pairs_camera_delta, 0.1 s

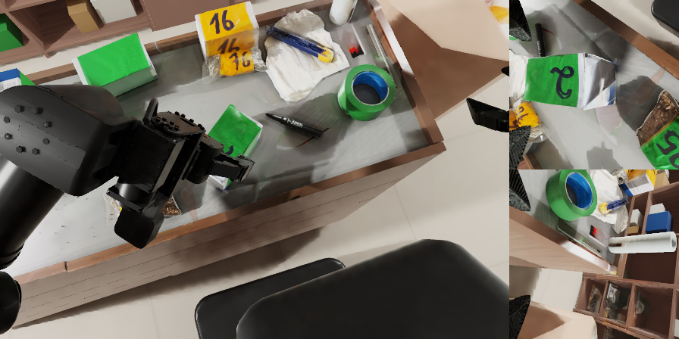R 412 -160 717, -51 -44 74, 78 -60 18, 95. L -62 -49 649, 20 -17 97, -86 -51 9, 95. Camera 745, 0 -27 -96

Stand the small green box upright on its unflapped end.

L: position x=+3 y=+2 z=+2 rotation rx=+0.8 ry=-1.6 rz=+2.1
